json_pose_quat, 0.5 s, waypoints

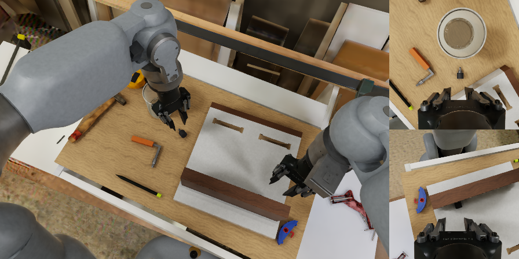R 359 -109 486, -19 14 -97, 26 96 9, 37. L 412 177 469, -10 -18 -98, 87 -50 0, 29. Camera 167 18 1161, 34 15 -93, 42 -91 0
{"right": {"position": [0.359, -0.109, 0.486], "rotation": [0.101, -0.126, -0.985, -0.058], "gripper": 0.037}, "left": {"position": [0.412, 0.177, 0.469], "rotation": [0.052, 0.861, 0.498, -0.086], "gripper": 0.029}}

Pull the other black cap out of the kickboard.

{"right": {"position": [0.351, -0.085, 0.471], "rotation": [0.074, -0.010, -0.997, -0.001], "gripper": 0.036}, "left": {"rotation": [0.053, 0.861, 0.498, -0.086], "gripper": 0.030}}
